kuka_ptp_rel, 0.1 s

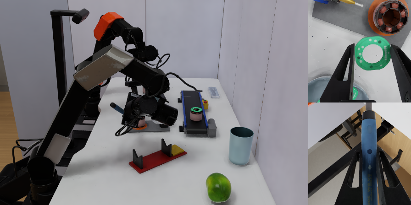R joints 11 117 -87 85 55 -6, 222 -145 121, -43 75 -50, -17 -62 -77, 15. L joints -49 113 -99 52 -2 17, 270 24 95, 14 -28 -95, -90 -44 -1, 39. Camera 354 -1099 573, -3 92 -40, 100 4 0

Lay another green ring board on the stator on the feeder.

R: GRIP(0.0)
L: PTP_REL {A1 -0.24, A2 0.96, A3 -1.81, A4 0.85, A5 -0.49, A6 0.67}
L: GRIP(32.8)
